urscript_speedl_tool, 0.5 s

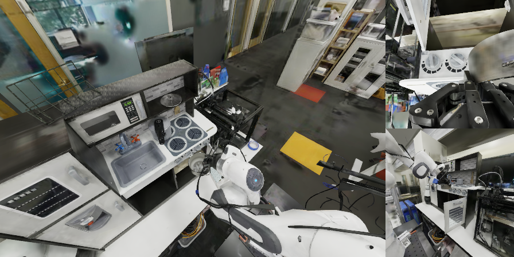R 73 692 422, -36 66 65, -88 -1 -48, 8. Camera 987, -1 74 67, 100 1 0

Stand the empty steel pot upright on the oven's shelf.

speedl(in_tool([0.214, 0.033, 0.149, 0.38, -0.14, 0.30]), a=5)
rq_move(254)
